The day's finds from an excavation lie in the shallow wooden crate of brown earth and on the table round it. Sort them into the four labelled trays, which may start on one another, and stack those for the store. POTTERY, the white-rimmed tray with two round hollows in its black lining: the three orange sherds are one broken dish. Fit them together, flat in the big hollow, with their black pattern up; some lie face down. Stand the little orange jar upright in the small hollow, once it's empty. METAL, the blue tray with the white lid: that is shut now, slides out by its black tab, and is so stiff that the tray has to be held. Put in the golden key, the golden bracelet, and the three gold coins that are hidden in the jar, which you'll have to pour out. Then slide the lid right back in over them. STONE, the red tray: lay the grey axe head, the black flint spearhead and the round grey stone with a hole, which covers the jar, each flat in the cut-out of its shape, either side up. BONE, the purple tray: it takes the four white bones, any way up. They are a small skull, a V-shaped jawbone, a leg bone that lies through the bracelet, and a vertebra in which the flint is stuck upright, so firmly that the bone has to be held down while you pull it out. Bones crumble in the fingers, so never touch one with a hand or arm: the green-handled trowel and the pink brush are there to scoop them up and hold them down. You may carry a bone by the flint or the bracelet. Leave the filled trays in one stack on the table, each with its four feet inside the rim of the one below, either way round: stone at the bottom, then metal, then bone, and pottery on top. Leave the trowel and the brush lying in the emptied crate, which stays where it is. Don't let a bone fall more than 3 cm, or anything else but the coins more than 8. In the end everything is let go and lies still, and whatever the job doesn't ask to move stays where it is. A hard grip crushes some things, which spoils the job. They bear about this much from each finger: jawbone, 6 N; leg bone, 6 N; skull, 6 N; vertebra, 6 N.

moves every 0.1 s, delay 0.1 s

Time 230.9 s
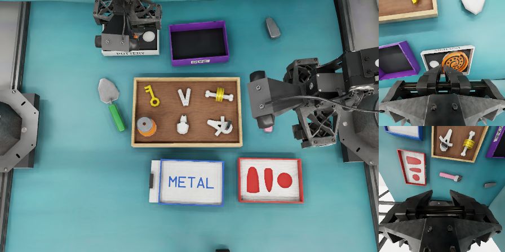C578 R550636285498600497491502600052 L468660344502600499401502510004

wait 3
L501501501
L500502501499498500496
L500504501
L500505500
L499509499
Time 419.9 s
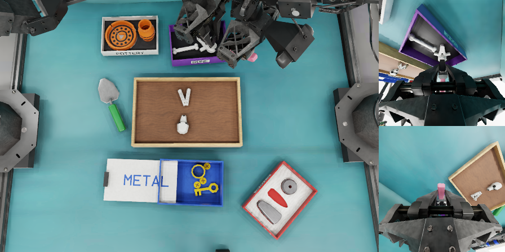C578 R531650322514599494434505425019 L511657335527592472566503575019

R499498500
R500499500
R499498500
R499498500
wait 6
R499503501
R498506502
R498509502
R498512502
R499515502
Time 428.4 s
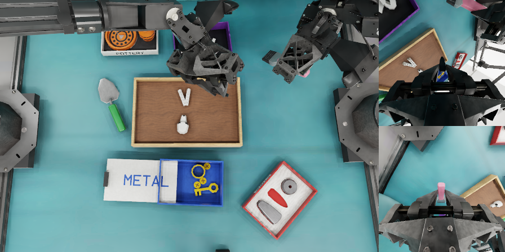C578 R560649313513599493430505429019 L513641297545585471575447460019

L514492474508519490490
L517490476508519490490
L518489476508518489490
L517494476508518490490
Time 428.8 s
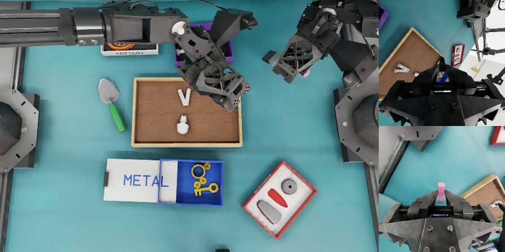C578 R560649313513599493429505429019 L518637290548582469556444439019

L518497476508518490490
L518502476508518490490
L518507476508518491490
L518509476508518490490
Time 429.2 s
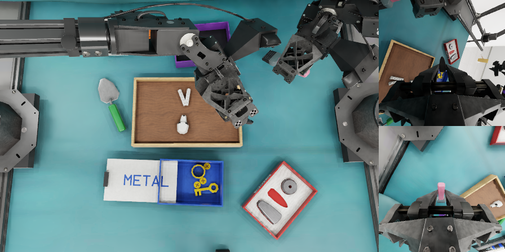C578 R560649313513599493429505429019 L524632282552578466532445423019

L518510475508517490490
L518511475508517490490
L518511475508517490490
L518510475508517489490
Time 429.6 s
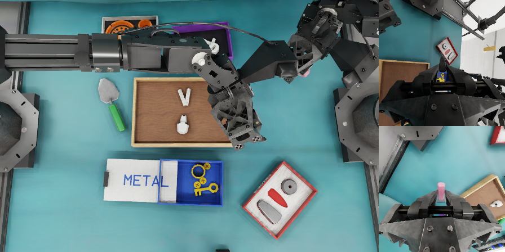C578 R560649313513599493429505429019 L531631274555575462507451413019

L518511475508516489490
L518512475508516489490
L518514474508516489490
L518520474509516488490
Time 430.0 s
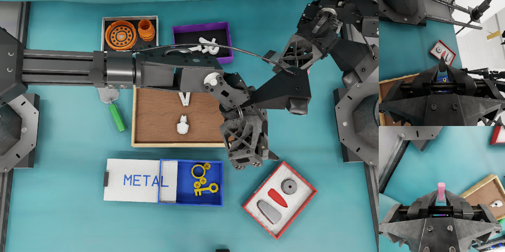C578 R560649313513599493429505429019 L537631265557570458481461410019

L518528474509516488490
L518536475508515489490
L517540476507514490490
L513534483505509493490
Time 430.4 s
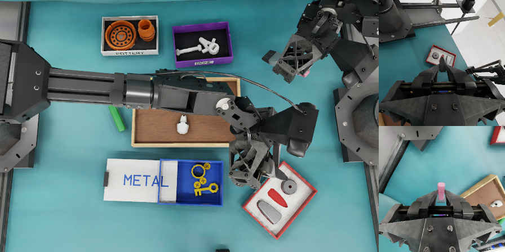C578 R560649313513599493429505429019 L544637257559566454458477412019

L512535484505509493490
L513537483506510491490
L511535484505509493490
L509533483504508494490
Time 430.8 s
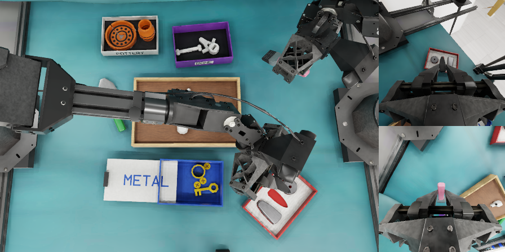C578 R560649313513599493429505429019 L548646251560563451445489417019

L508531486504507494490
L508530489503506495490
L507525490502505496490
L505523492502503497490
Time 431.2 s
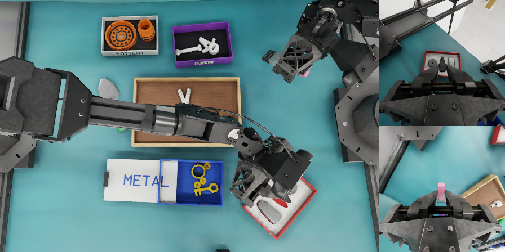C578 R560649313513599493429505429019 L551653246561561449437498423019

L503522495501502498490
L503519494501502499490
L502518495
L502518495501502499490
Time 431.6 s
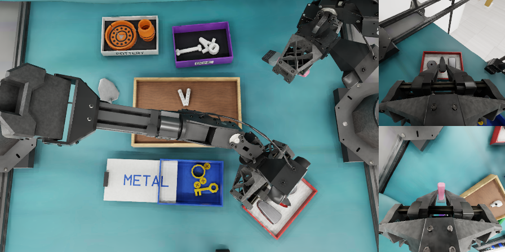C578 R560649313513599493429505429019 L553656244561559448434502425019

L501516496
L501515498
L501514498
L500514498
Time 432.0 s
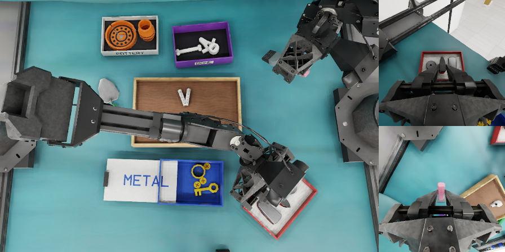C578 R560649313513599493429505429019 L553659243561559447433503426019

L500512499
L500510499
L500510498
L500510498
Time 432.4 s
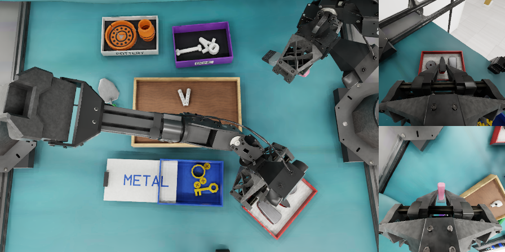C578 R560649313513599493429505429019 L553659243561559447433503426019

L500508499
L499505499
hold
hold
